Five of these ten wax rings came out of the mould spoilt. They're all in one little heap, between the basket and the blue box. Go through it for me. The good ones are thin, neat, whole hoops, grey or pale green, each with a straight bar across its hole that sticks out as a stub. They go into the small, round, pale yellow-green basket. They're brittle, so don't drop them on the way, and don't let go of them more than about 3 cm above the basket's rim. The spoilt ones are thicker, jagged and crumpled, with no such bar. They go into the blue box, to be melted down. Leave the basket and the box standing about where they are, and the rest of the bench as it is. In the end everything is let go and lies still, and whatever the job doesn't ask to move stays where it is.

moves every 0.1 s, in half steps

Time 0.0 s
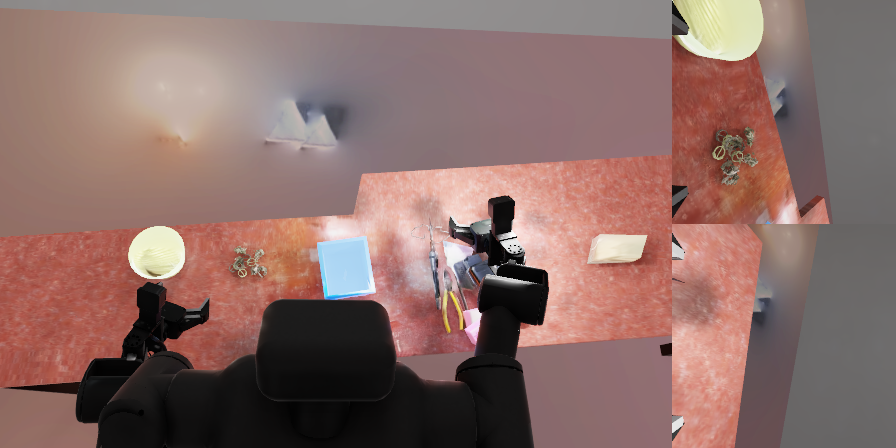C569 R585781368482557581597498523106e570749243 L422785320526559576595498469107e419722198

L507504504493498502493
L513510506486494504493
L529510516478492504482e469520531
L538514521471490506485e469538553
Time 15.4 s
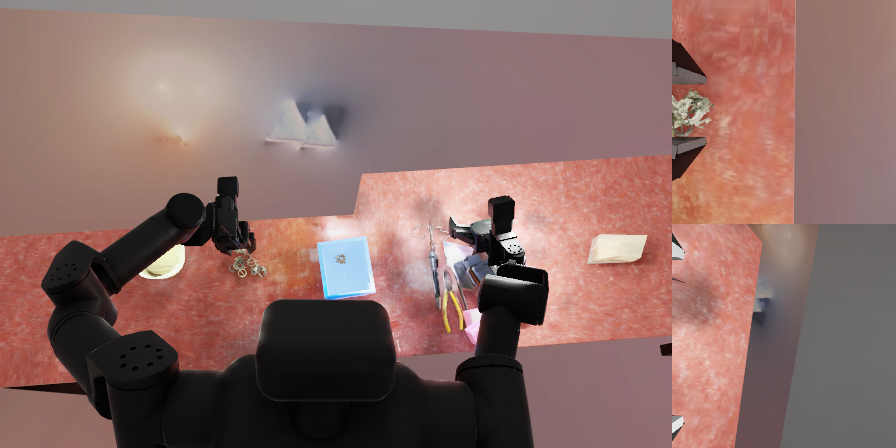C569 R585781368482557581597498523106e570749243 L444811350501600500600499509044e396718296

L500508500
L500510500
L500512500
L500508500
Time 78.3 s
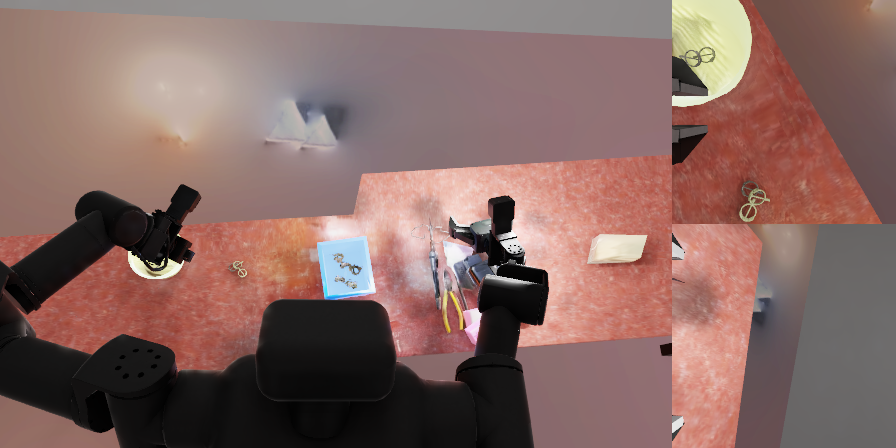C569 R585781368482557581597498523106e570749243 L417793342501599511588504453023e377697284

L625516516489542503493e568566583
L618532513486540504500e579564580
L618542510486538501500
L587554508490530502500
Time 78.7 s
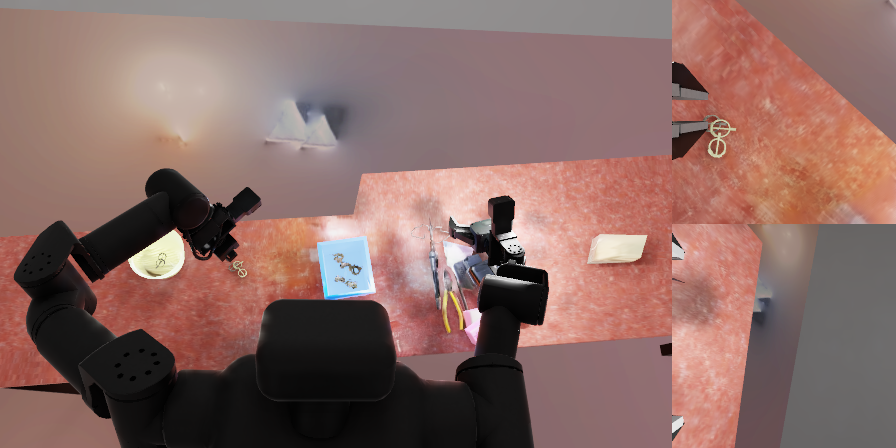C569 R585781368482557581597498523106e570749243 L440801344501600502571500430018e392709299

L558560507494520503500
L526554502497508503500
L511544499
L497526497e506498508
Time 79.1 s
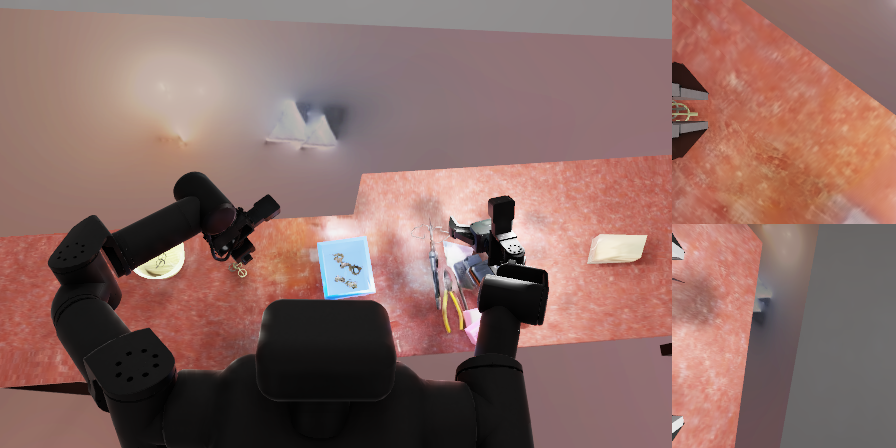C569 R585781368482557581597498523106e570749243 L446811345500600500567499426018e399713303

L498510496e503492508
L495498506
L496498504
L497500503
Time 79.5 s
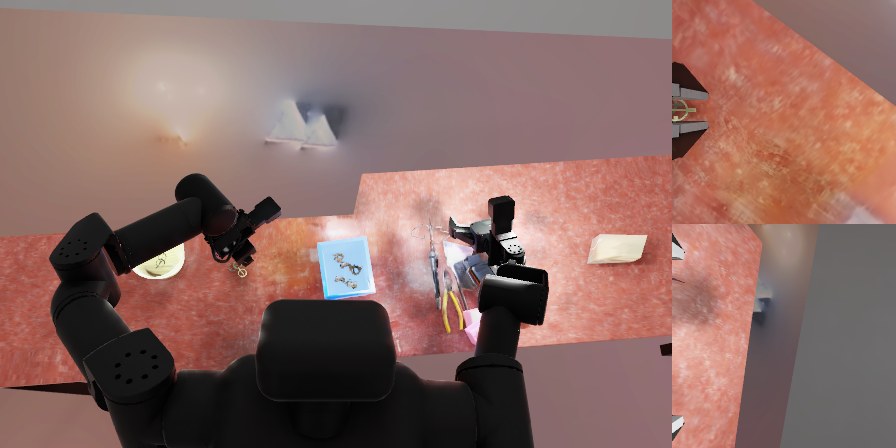C569 R585781368482557581597498523106e570749243 L446811344500600499567499426018e399712304

L497500503
hold
L499504501
L500508503
L501510501
L504512498
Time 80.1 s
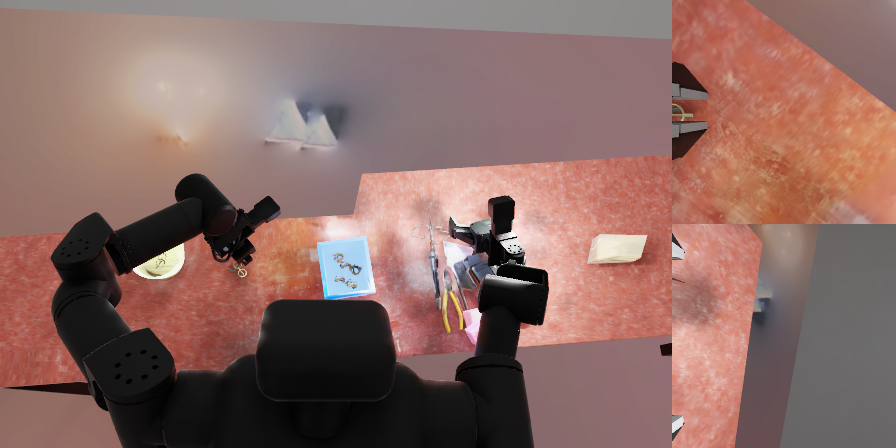C569 R585781368482557581597498523106e570749243 L446812346500600500567500426018e400712304

L504512496
L504512496
L504510496e506494508
L503510497e505494510
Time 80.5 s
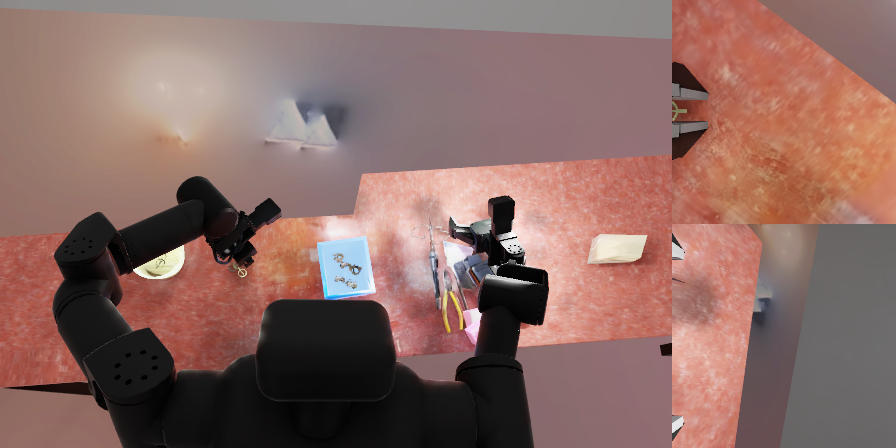C569 R585781368482557581597498523106e570749243 L446814345500600500567500426018e400712305

L499508501
L503508500
L504508498
L500500500
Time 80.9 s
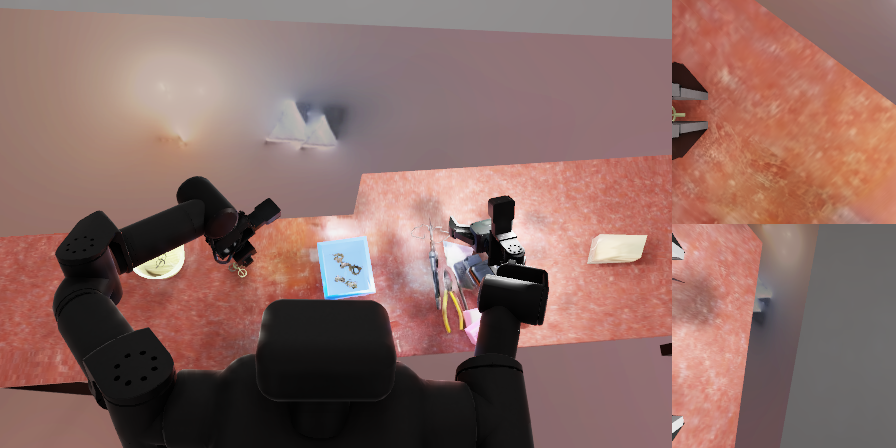C569 R585781368482557581597498523106e570749243 L446815345500600500567500426018e401712305

hold
L501498499
hold
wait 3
L500500500500500500494
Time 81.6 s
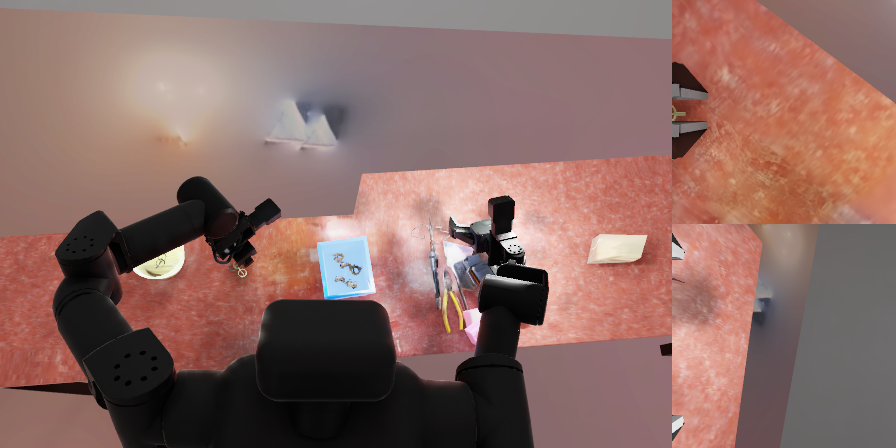C569 R585781368482557581597498523106e570749243 L446815345500600500567500426017e401712305

L500500500500500500494
L500500500500500500491
L500500500500500500492
L500500500500500500494
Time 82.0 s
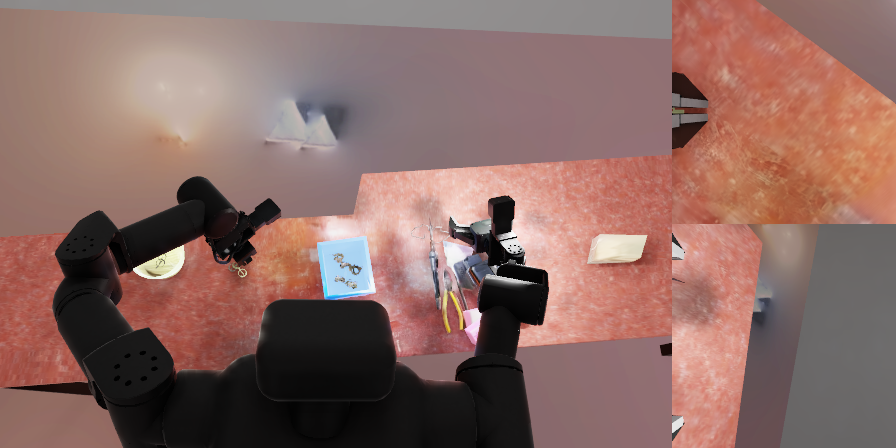C569 R585781368482557581597498523106e570749243 L446815345500600500567500426005e401712305

L500500500500500500495
hold
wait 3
L500486500500500500504
L500472500
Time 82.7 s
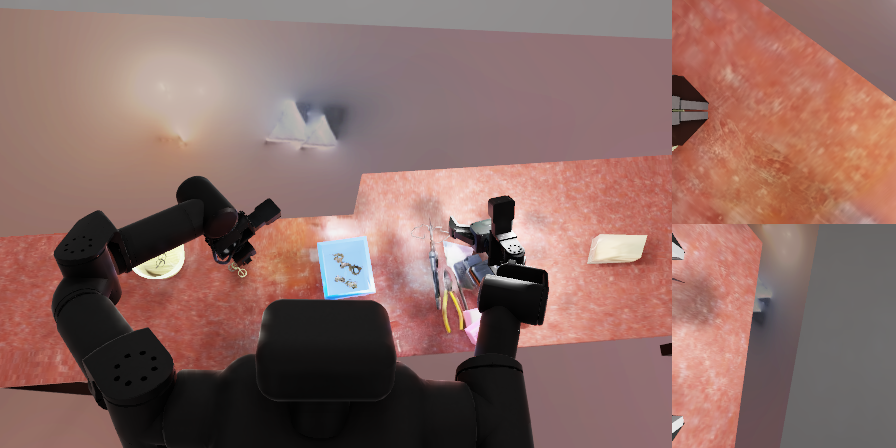C569 R585781368482557581597498523106e570749243 L446814345500600499567500426002e400711305

L500452503
L499438501501498499500
L488444492506488497500
L479458478508480494500
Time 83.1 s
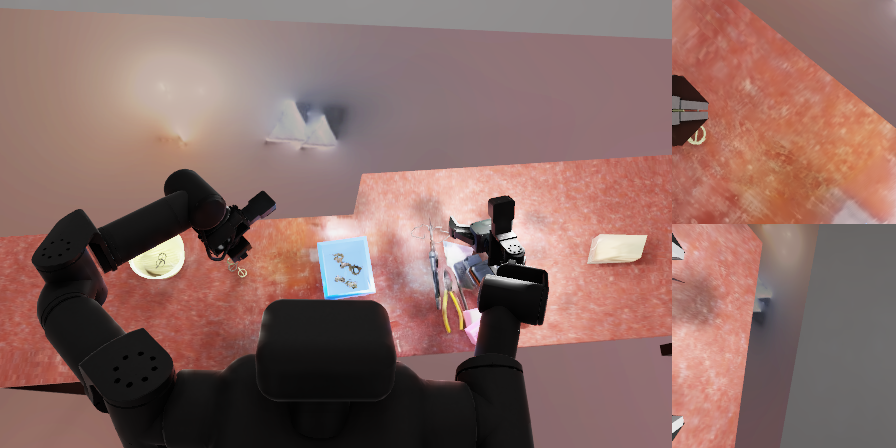C569 R585781368482557581597498523106e570749243 L445803344501600501570501428002e395708303

L465480455510470492500
L457492443512462489500
L456498438509464490500
L460498445508468491500
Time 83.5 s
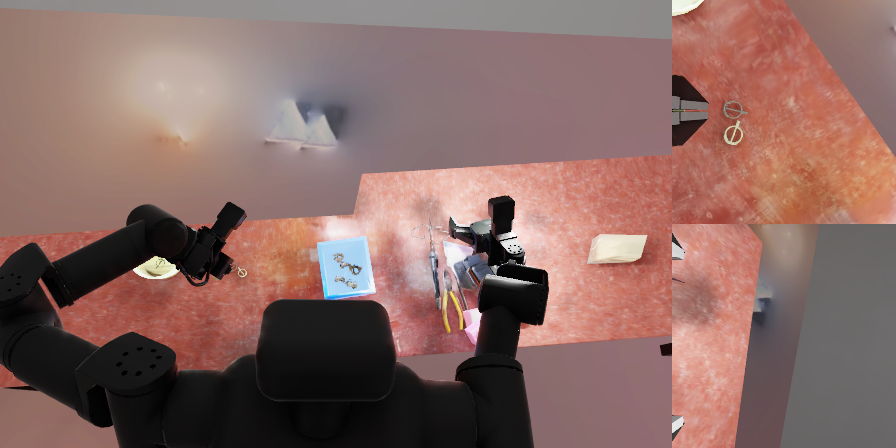C569 R585781368482557581597498523106e570749243 L437800335506599511585501448002e381704287

L474498460505476494500
L479502467503484497500
L494502483503492497500
L497502492
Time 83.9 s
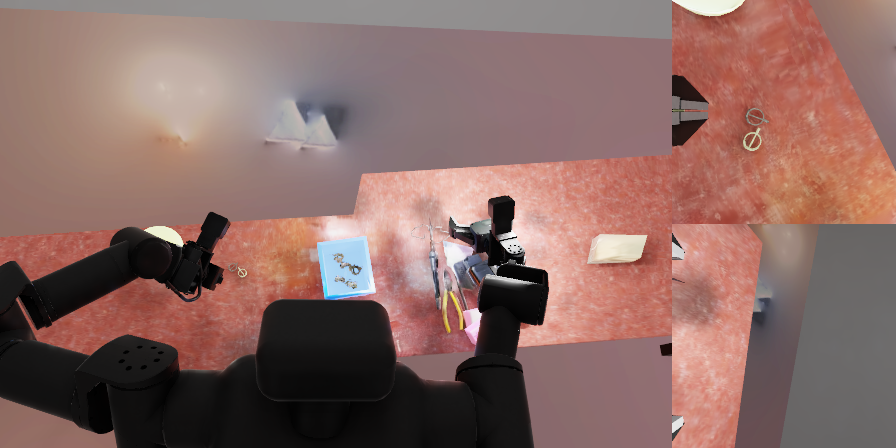C569 R585781368482557581597498523106e570749243 L432799329507599515591499459002e375700279

hold
hold
hold
L486492506500494500500
L474484514501490501500
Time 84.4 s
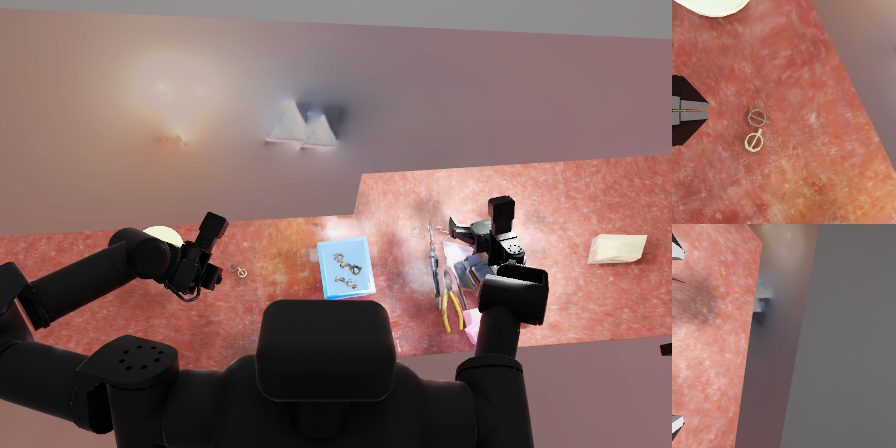C569 R585781368482557581597498523106e570749243 L431799329507599515592499462002e375699278

L446472532504484501500
L429466543504478501500
L406472556506476503500
L401480562506478503500
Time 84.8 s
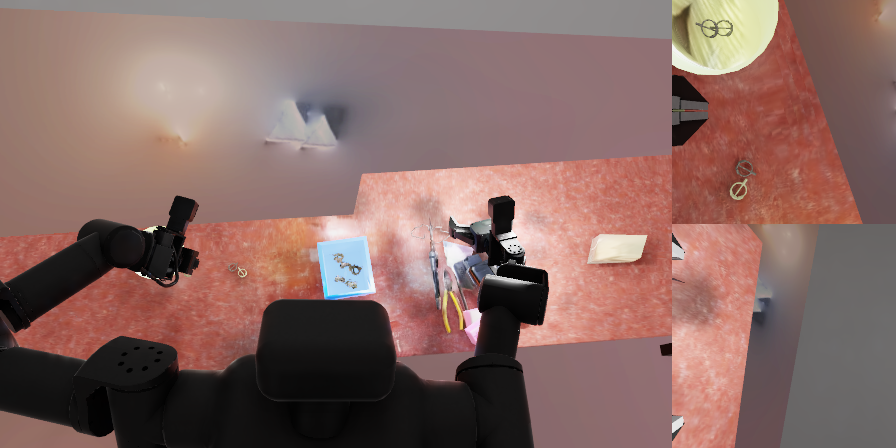C569 R585781368482557581597498523106e570749243 L419794336505598518596500473002e372694275

L397490560506480503500
L402496557504482501500
L422516545503484503500
L441532538504488501500
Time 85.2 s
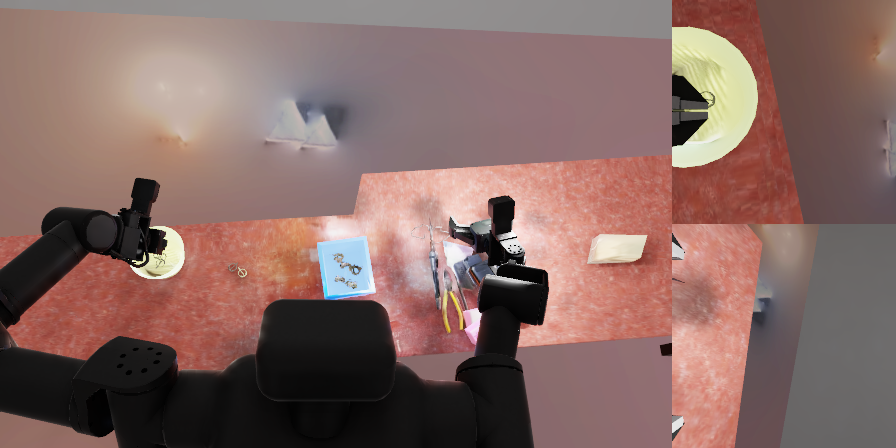C569 R585781368482557581597498523106e570749243 L398794348500598522599503487002e372692276

L474554517
L487570502
L501564496e516542509
L501548496e514536505
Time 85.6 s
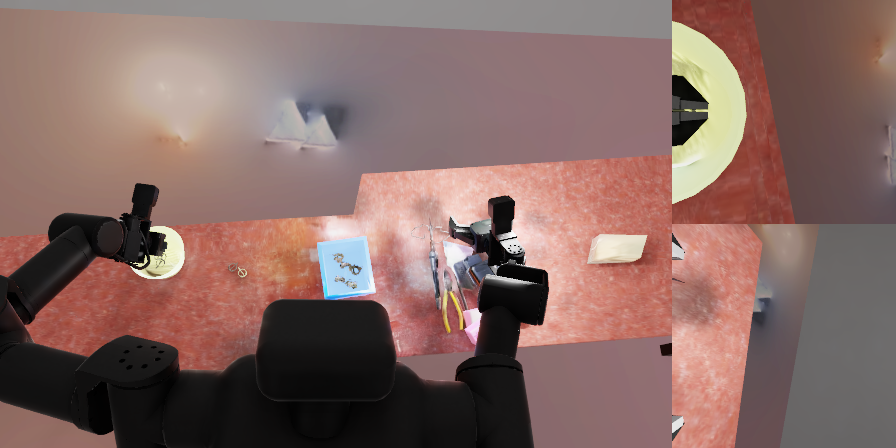C569 R585781368482557581597498523106e570749243 L394806350500597523599503488002e375699278

L503524497499498499530
L504508498499498499530
L503500503500500500522
L501502501500500500506
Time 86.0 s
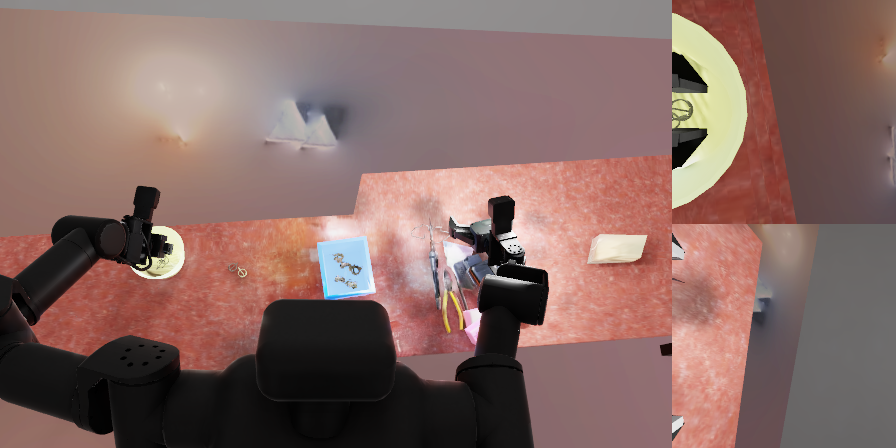C569 R585781368482557581597498523106e570749243 L395808350500598522599503489030e375701278

hold
hold
hold
L501480501
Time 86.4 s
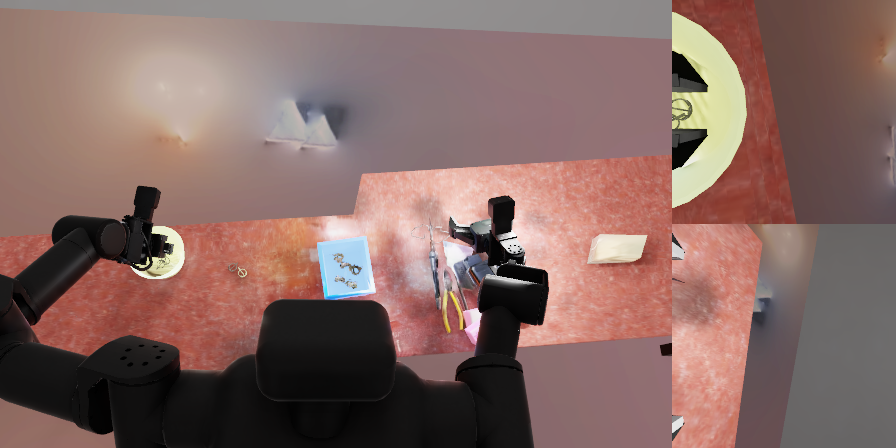C569 R585781368482557581597498523106e570749243 L395808350500598522599503489031e375700278

L501460501
L503434503500498500500
L511422499500494500500
L539438495499484499500
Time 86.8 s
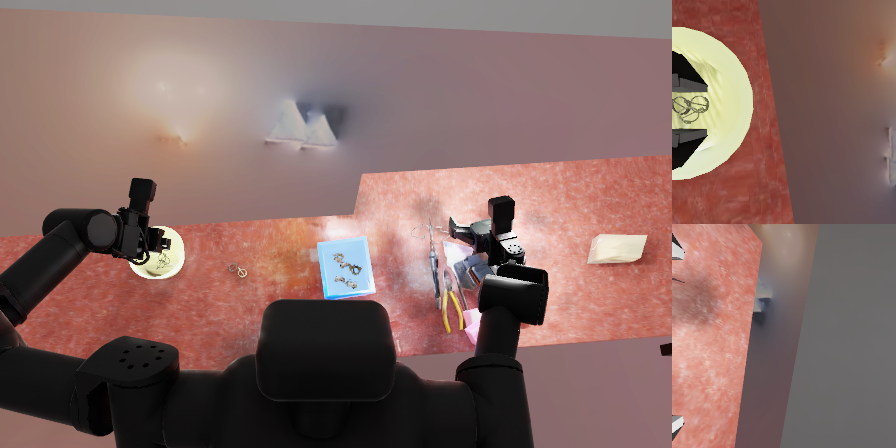C569 R585781368482557581597498523106e570749243 L396797349499598521600502492031e373696276

L566462487494474497500
L598484475490466493500
L617498469487458494500
L624514464485456492500
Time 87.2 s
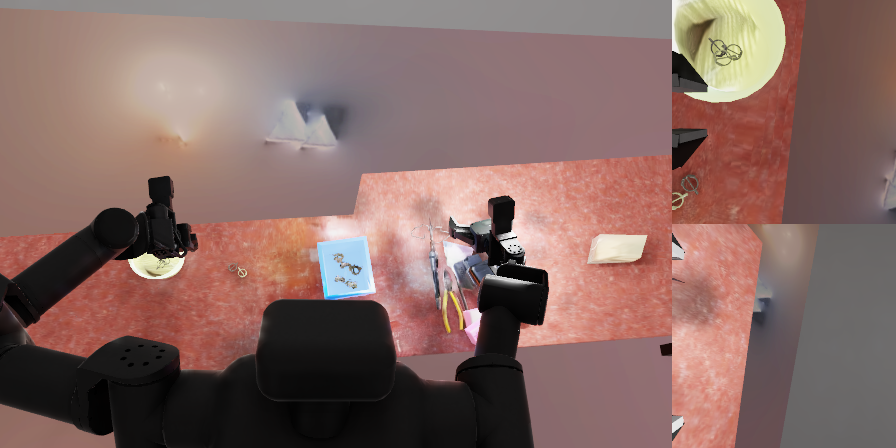C569 R585781368482557581597498523106e570749243 L417792345497599513597500523031e375700278

L624524461485456492500
L617538460485458492500e540582504
L616546462485460492500e550590502
L588556469488468492500
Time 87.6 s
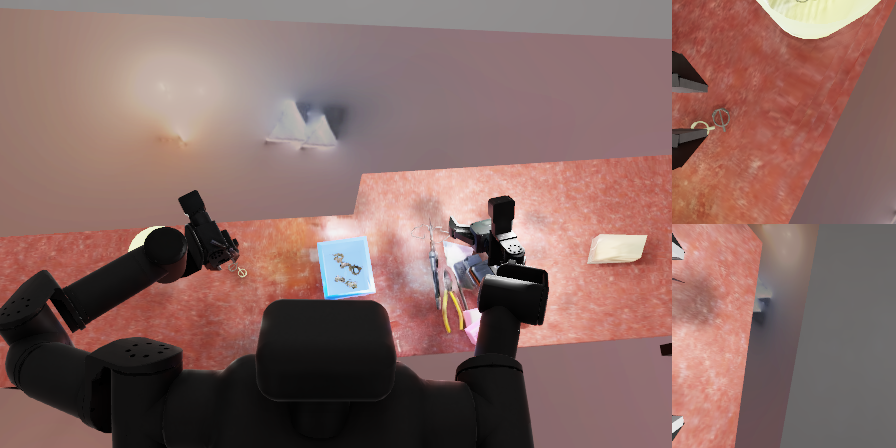C569 R585781368482557581597498523106e570749243 L440800338499600503586500552031e383715280

L563562478493478493500
L525556487496488499500
L511546491
L499524499
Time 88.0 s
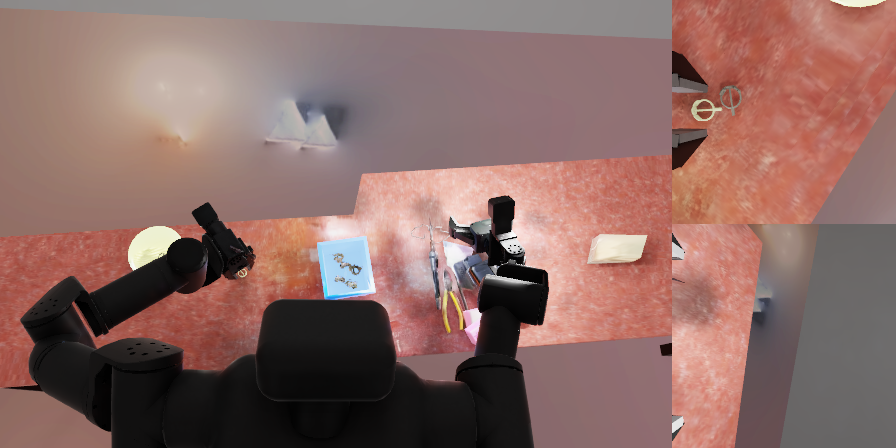C569 R585781368482557581597498523106e570749243 L445809336501600500581499558031e388722280

L500510497
hold
hold
hold
L501506499
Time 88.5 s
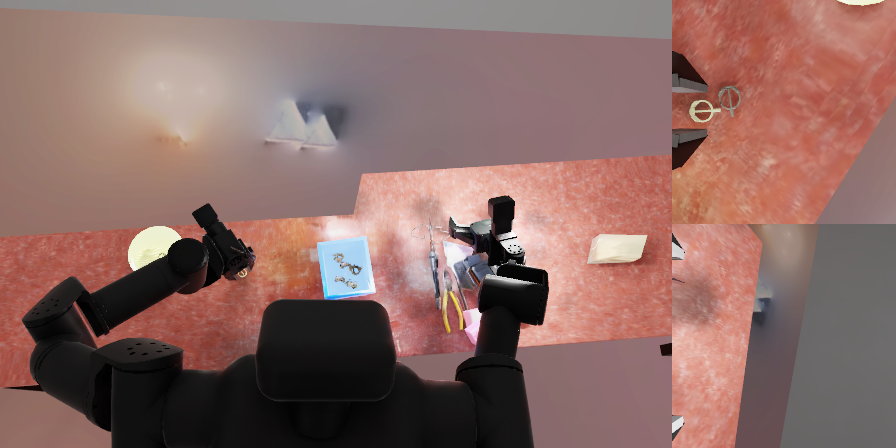C569 R585781368482557581597498523106e570749243 L445810336500600500581500558031e389722280

L501510499
L501508499
L501508499
L500512500
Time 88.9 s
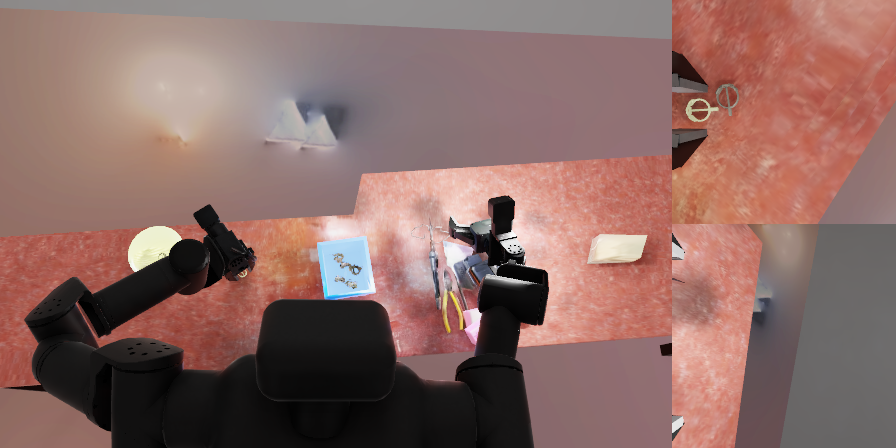C569 R585781368482557581597498523106e570749243 L445812336501600500581500558031e389723280

L500510497
L500510497
L500510500
L500508500
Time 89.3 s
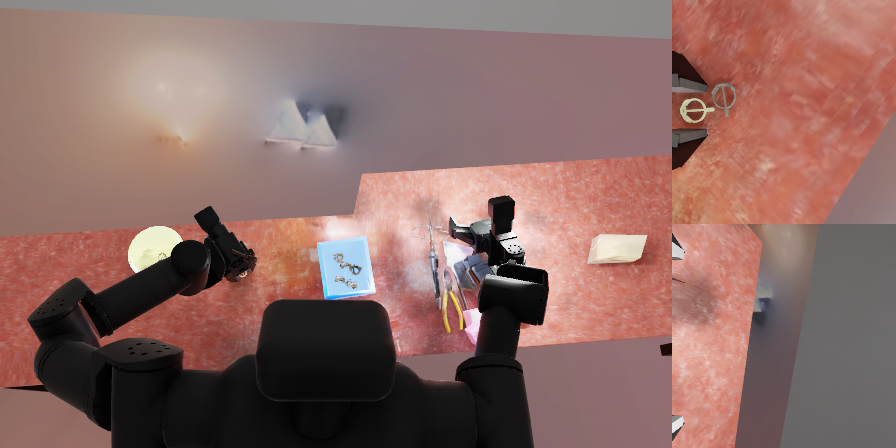C569 R585781368482557581597498523106e570749243 L445814336500600500581500558031e390723280

L500508500
L501508499
L501508499
L500508500
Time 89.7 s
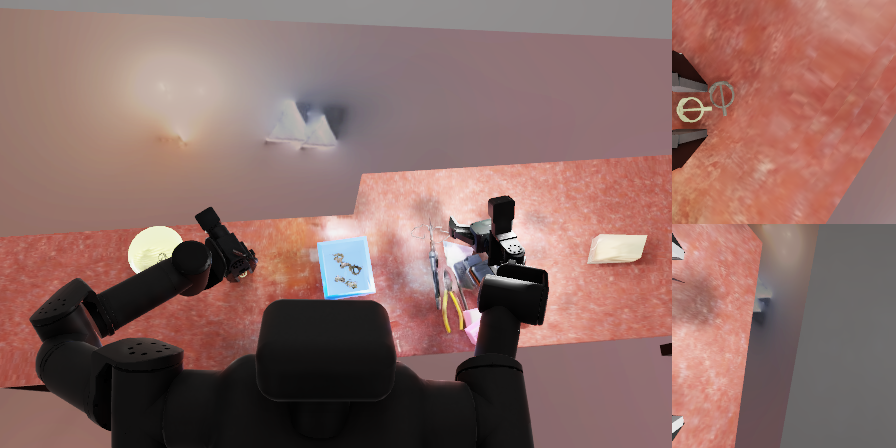C569 R585781368482557581597498523106e570749243 L445815336501600500582500558032e390724281

L500500500
hold
L500498500
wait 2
L499498499
L499498499500500500492
L497498500500500500492
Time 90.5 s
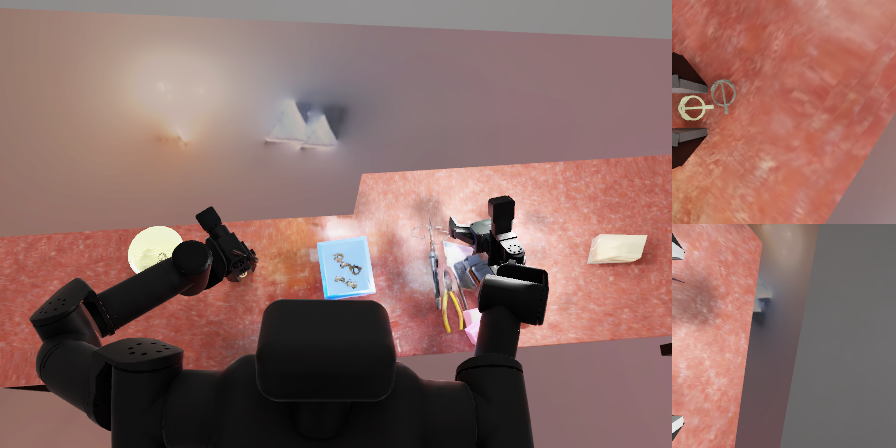C569 R585781368482557581597498523106e570749243 L446815336501600500582499558028e391724281

L497500500500500500484
L500500500500500500484
L500500500500500500486
L500500500500500500487
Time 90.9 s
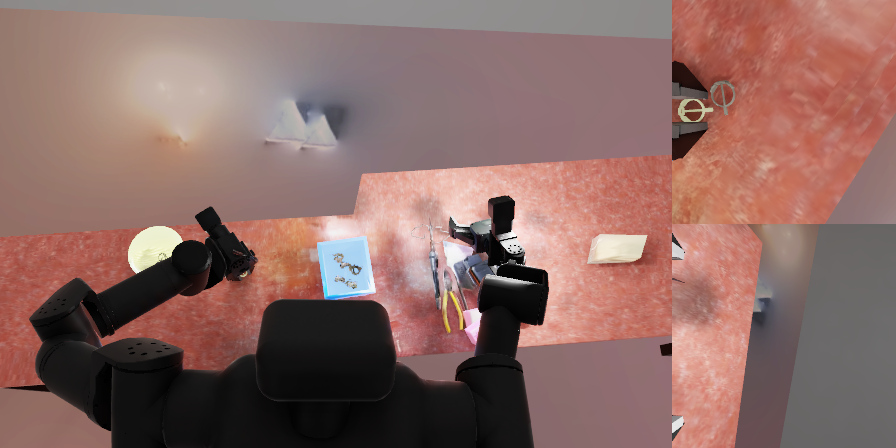C569 R585781368482557581597498523106e570749243 L446815336501600500582499558019e390724281

L500500500500500500492
L500500500500500500492
L500486500500500500492
L500474500
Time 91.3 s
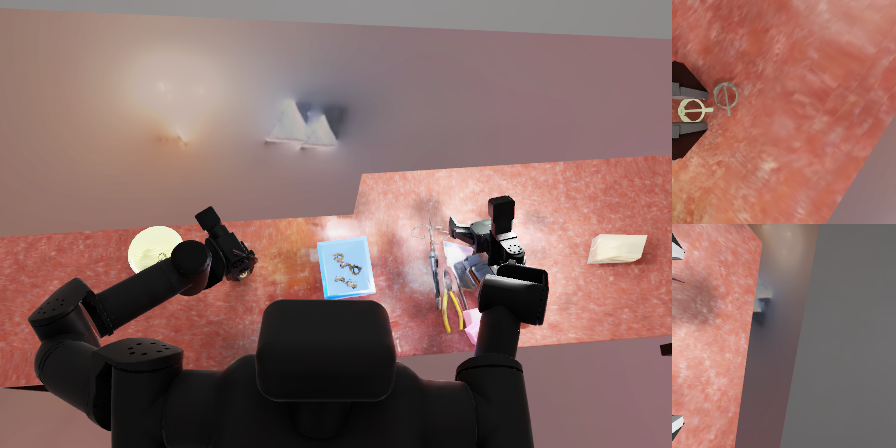C569 R585781368482557581597498523106e570749243 L446813335501600500582500558019e390723280

L500452503
L499436504
L495440509515500508490
L492450509523500516490
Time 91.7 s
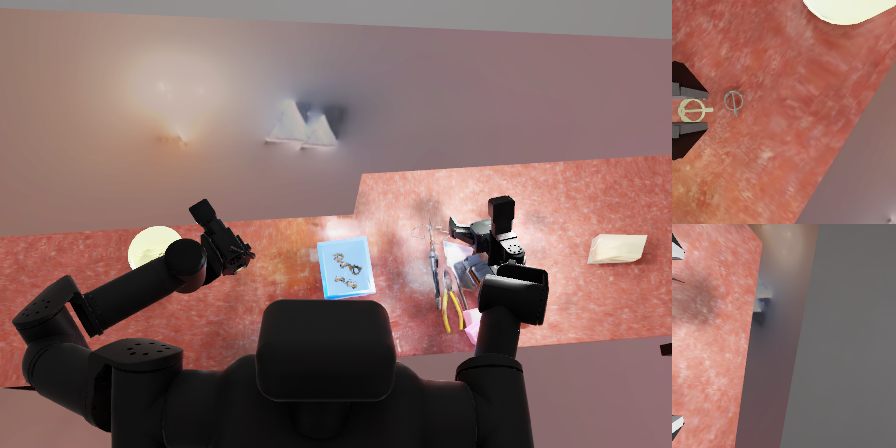C569 R585781368482557581597498523106e570749243 L444802337496600506581500558019e386720279

L498472496518502513490
L500488494513502509490
L498496496507500504490
L501500496e496492504
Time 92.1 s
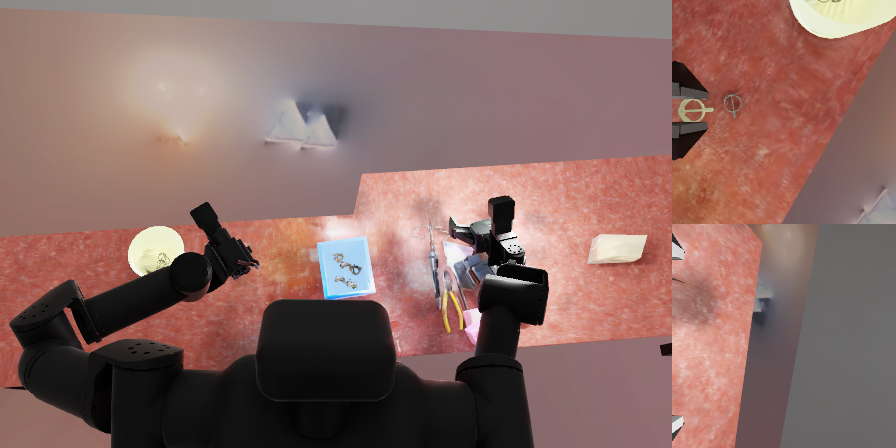C569 R585781368482557581597498523106e570749243 L444799336490599514582500558019e385719278

Le497492506
hold
hold
hold
L481492507500508500490
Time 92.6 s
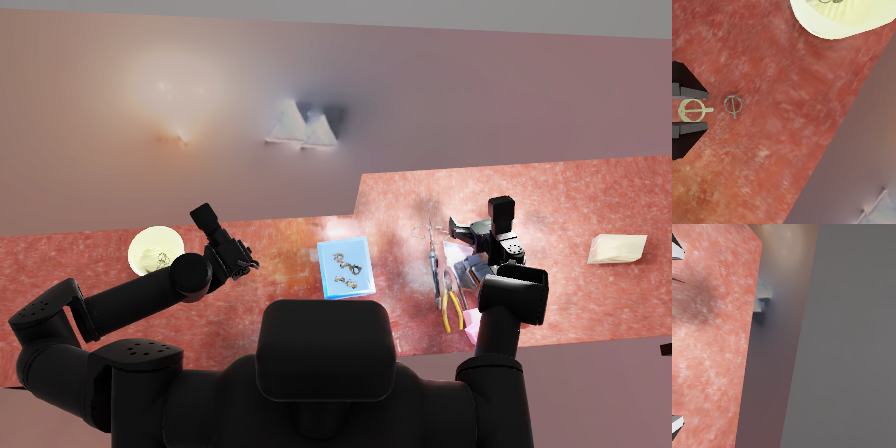C569 R585781368482557581597498523106e570749243 L444799336490599514582500558019e385719278

L462486512500514500490
L428476523503522503490
L408470527504530501490
L383470534504534504490
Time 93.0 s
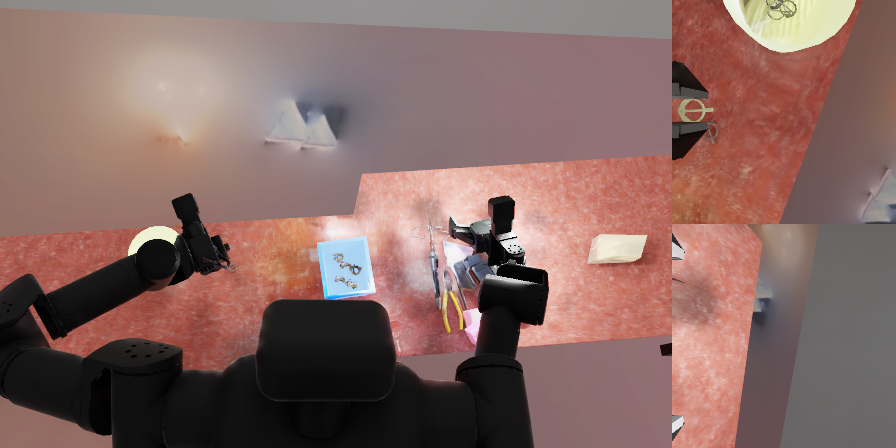C569 R585781368482557581597498523106e570749243 L432796339494598517591498542019e378708276

L373474536504536504490
L369484538504536504490
L370492536504536504490
L391506531503528503490
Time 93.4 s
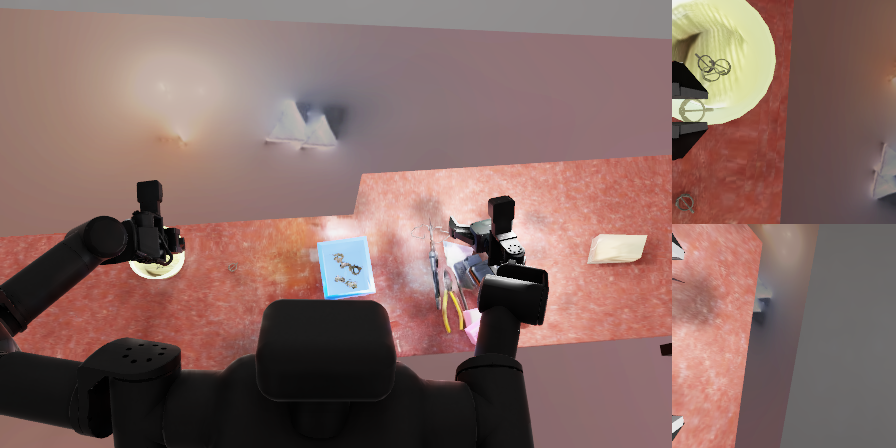C569 R585781368482557581597498523106e570749243 L408793346499598521599498514019e372696274

L406516526503522503490
L446544515501514501490
L472568507
L496566499
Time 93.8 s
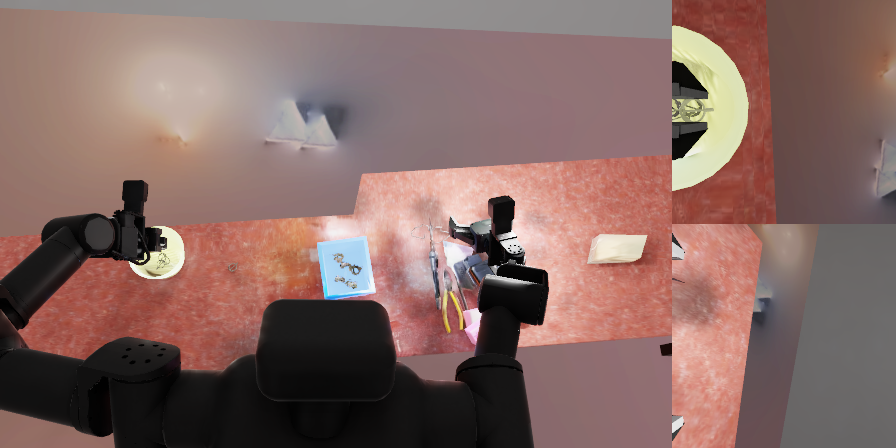C569 R585781368482557581597498523106e570749243 L395800350500597523600499503019e373698275

L497552494e514536502
L500528497500502500514e508524497
L504512496499500499512
L501502499500500500509
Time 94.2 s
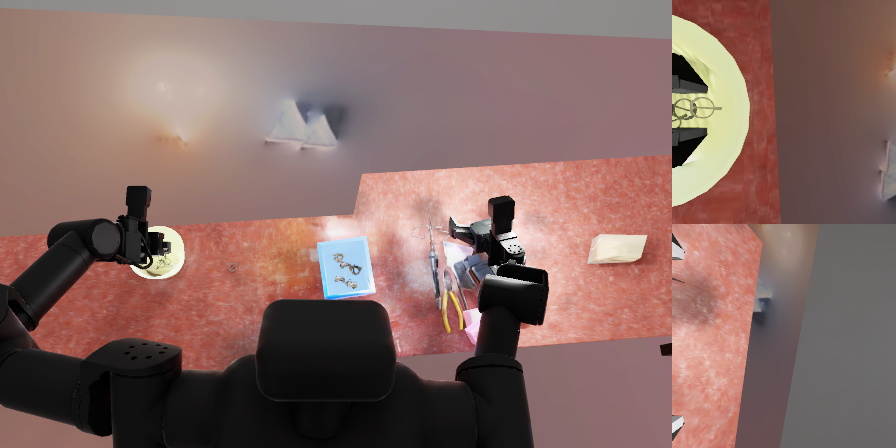C569 R585781368482557581597498523106e570749243 L394807349500598522600499503029e375702276

hold
hold
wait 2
L500482500
L500464500
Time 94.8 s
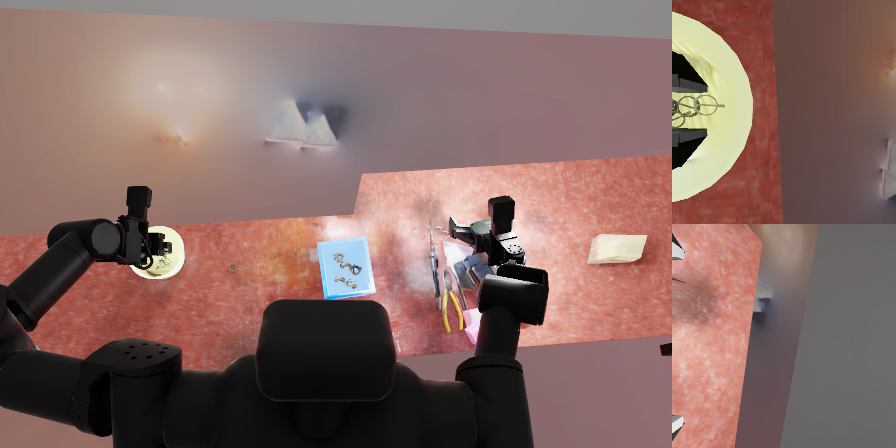C569 R585781368482557581597498523106e570749243 L395806349500598522600499502030e375702275

L504440501499502501500
L513426501499504501500
L544440499499514501500
L569462492494524503500
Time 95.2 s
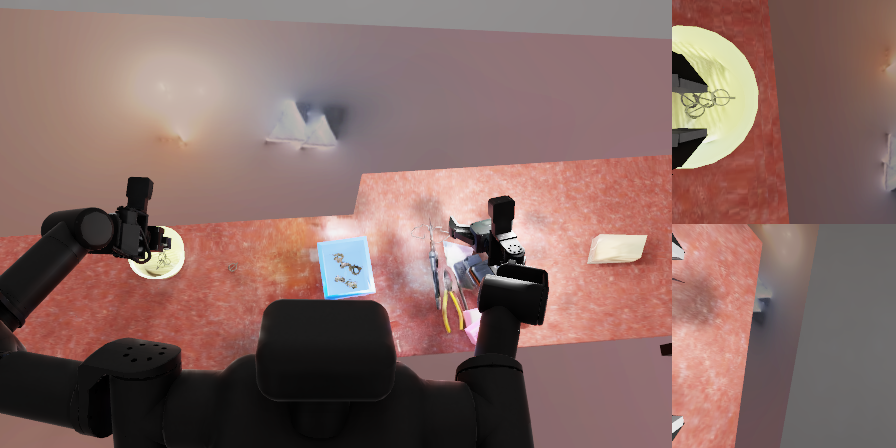C569 R585781368482557581597498523106e570749243 L400794347500598519600501496030e373697275

L604484483489532501500
L620494484489536501500
L619510481487538502500
L611518482486540504500e554562554
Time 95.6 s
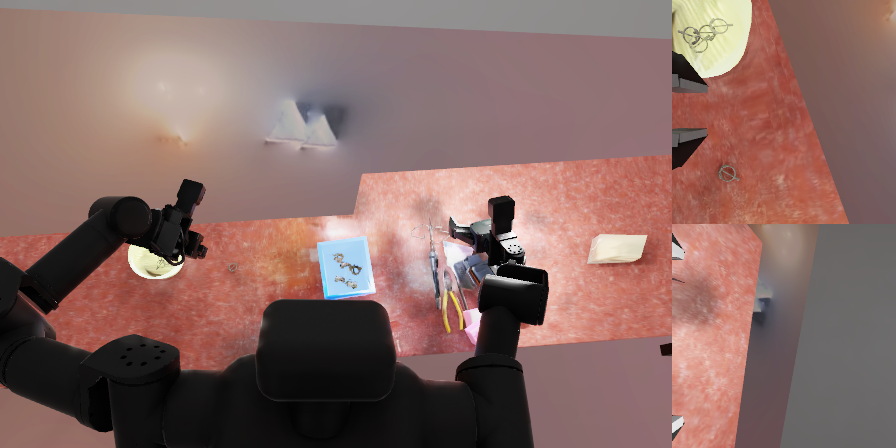C569 R585781368482557581597498523106e570749243 L422794343501600509595502469030e380705283

L594528485487538502500e556558551
L579536490489532501500
L556550492490524502500
L546560493492520500500
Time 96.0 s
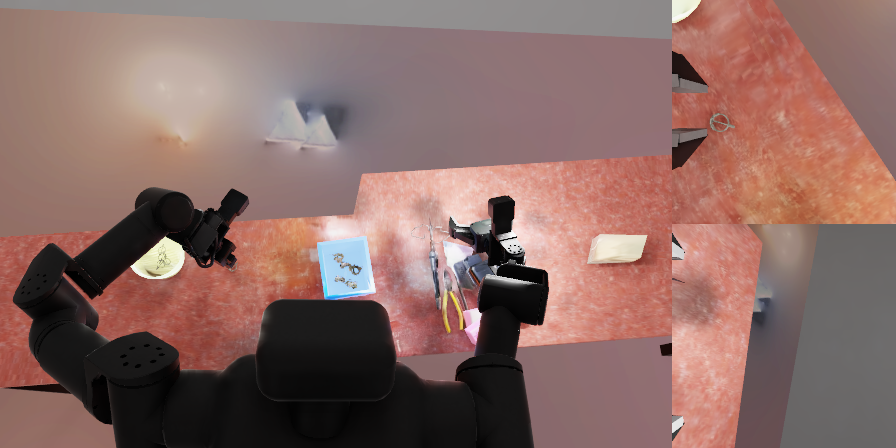C569 R585781368482557581597498523106e570749243 L437803340501600501586500450030e390714292

L524554495494512500500
L511542497
L500522500e503496508
L501508496e499492507
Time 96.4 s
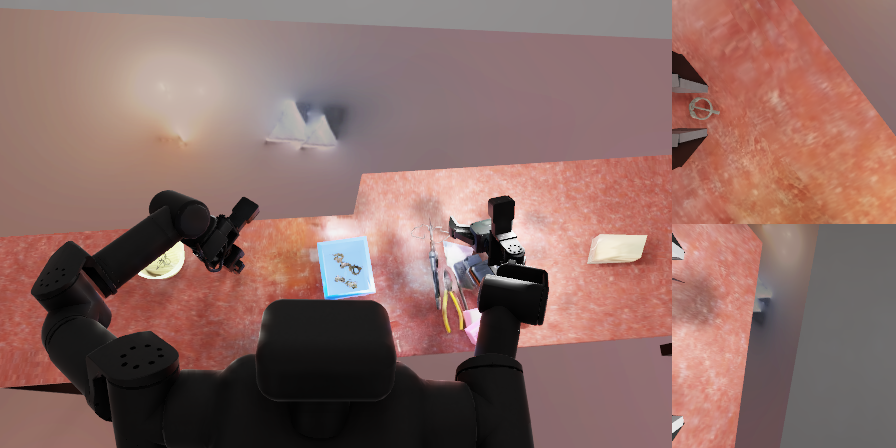C569 R585781368482557581597498523106e570749243 L439811340501600499584499447030e394717294

L497498503
hold
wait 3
L500504500
L500508500
